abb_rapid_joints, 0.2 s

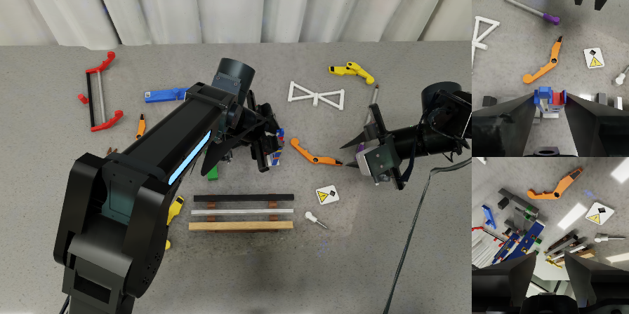R joints -14 120 74 -44 -43 -132, 383 -220 136, 15 68 -72, -84 -29 -45, 35. L joints -27 138 102 -31 36 -127, 430 -82 142, 2 -66 -75, -100 -4 1, 27. Camera 148 36 761, 37 -4 -93, -9 -100 0
T_ROB_R: MoveAbsJ [-13.5,120.5,74.1,-43.8,-43.2,-131.7], vmax, fine, tool0;
T_ROB_R: g_MoveTo 35.4;
T_ROB_L: MoveAbsJ [-26.6,137.6,102.0,-30.7,36.2,-126.8], vmax, fine, tool0;
T_ROB_L: g_MoveTo 27.5;

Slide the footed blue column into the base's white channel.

T_ROB_R: g_MoveTo 36.3;
T_ROB_L: MoveAbsJ [-26.1,139.6,103.6,-30.5,36.8,-126.5], vmax, fine, tool0;
T_ROB_L: g_MoveTo 0.0;
